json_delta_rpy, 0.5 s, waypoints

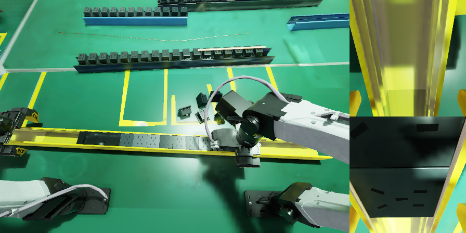R 173 -215 41, 0 -23 -97, 100 -2 0, 94. L 197 511 44, 0 1 -100, 100 -4 0, 94. Camera 55 3 552, 39 1 -92, 2 -100 -1

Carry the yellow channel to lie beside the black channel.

{"right": {"position": {"x": -4.3, "y": -3.9, "z": -4.2}, "rotation": {"roll": -0.8, "pitch": 1.0, "yaw": -0.4}}, "left": {"position": {"x": -4.0, "y": -5.7, "z": -7.1}, "rotation": {"roll": -1.0, "pitch": 0.5, "yaw": -0.2}}}
